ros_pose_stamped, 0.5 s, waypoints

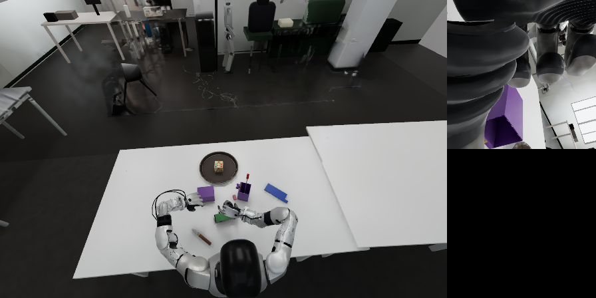R 327 11 107, 85 8 -53, 6 -100 -5, 76, tips -14 -58 135, -15 -151 127, 4 -79 86, 19 -84 84, 33 -87 74. L 313 173 125, 3 -1 -100, 42 -91 2, 33, tips -13 73 136, -14 120 135, -1 79 85, 14 83 83, 28 83 77. Camera -73 42 1062, 64 -2 -77, -6 -100 -2
right_pose: {position: {x: 0.3267, y: 0.0110, z: 0.1069}, orientation: {x: -0.874, y: -0.014, z: -0.485, w: 0.036}}
right_gripper: {position: 0.0761}
right_thumb: {thumb_x: -0.0140, thumb_y: -0.0583, thumb_z: 0.1345}
right_index: {index_x: -0.0149, index_y: -0.1511, index_z: 0.1271}
right_middle: {middle_x: 0.0038, middle_y: -0.0794, middle_z: 0.0859}
right_ring: {ring_x: 0.0186, ring_y: -0.0836, ring_z: 0.0837}
right_little: {little_x: 0.0333, little_y: -0.0874, little_z: 0.0737}
left_pose: {position: {x: 0.3127, y: 0.1729, z: 0.1250}, orientation: {x: 0.976, y: 0.216, z: 0.013, w: 0.007}}
left_gripper: {position: 0.0334}
left_thumb: {thumb_x: -0.0130, thumb_y: 0.0735, thumb_z: 0.1355}
left_index: {index_x: -0.0144, index_y: 0.1201, index_z: 0.1345}
left_middle: {middle_x: -0.0010, middle_y: 0.0792, middle_z: 0.0851}
left_ring: {ring_x: 0.0139, ring_y: 0.0826, ring_z: 0.0832}
left_little: {little_x: 0.0283, little_y: 0.0828, little_z: 0.0767}

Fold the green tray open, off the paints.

right_pose: {position: {x: 0.3833, y: 0.0035, z: 0.0784}, orientation: {x: -0.899, y: 0.020, z: -0.438, w: -0.009}}
right_gripper: {position: 0.0799}
right_thumb: {thumb_x: -0.0138, thumb_y: -0.0587, thumb_z: 0.1345}
right_index: {index_x: -0.0148, index_y: -0.1505, index_z: 0.1273}
right_middle: {middle_x: 0.0038, middle_y: -0.0794, middle_z: 0.0860}
right_ring: {ring_x: 0.0186, ring_y: -0.0836, ring_z: 0.0839}
left_pose: {position: {x: 0.3140, y: 0.1733, z: 0.1253}, orientation: {x: 0.975, y: 0.221, z: 0.014, w: 0.009}}
left_gripper: {position: 0.0354}
left_thumb: {thumb_x: -0.0129, thumb_y: 0.0738, thumb_z: 0.1354}
left_index: {index_x: -0.0143, index_y: 0.1196, index_z: 0.1345}
